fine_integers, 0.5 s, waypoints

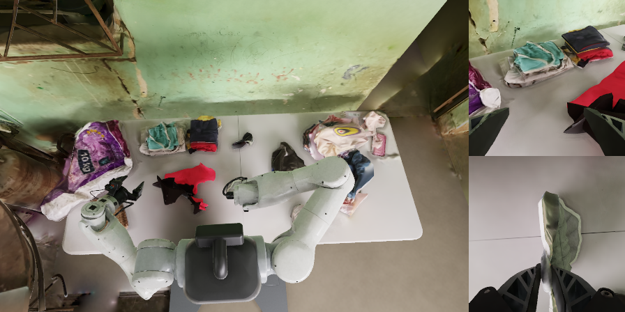R 281 -99 132, 23 0 -97, 97 -1 23, 9. L 349 405 191, 73 -31 -61, -39 -92 -1, 80. Camera -2 -40 1321, 37 -1 -93, -4 -100 -1
28073,-9916,13222,21047,20888,2492,946,34890,40490,19144,26176,-5380,12934,7960

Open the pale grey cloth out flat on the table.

21805,-9926,8080,21013,21034,2374,0,34890,40490,19144,26176,-5380,12934,7960
